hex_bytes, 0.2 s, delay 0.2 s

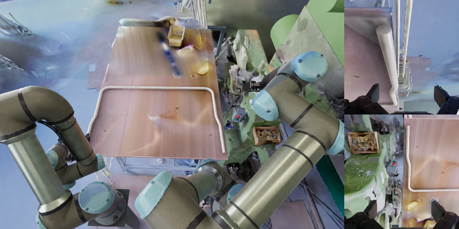R 353 623 533, 1 88 48, -100 -1 2, 88. L -492 1034 547, 2 65 76, -100 0 2, 88. Camera 1084, 2 83 56, 100 -2 0

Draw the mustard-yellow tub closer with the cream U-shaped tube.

8008008008008008000008217F882A80E7F380E000
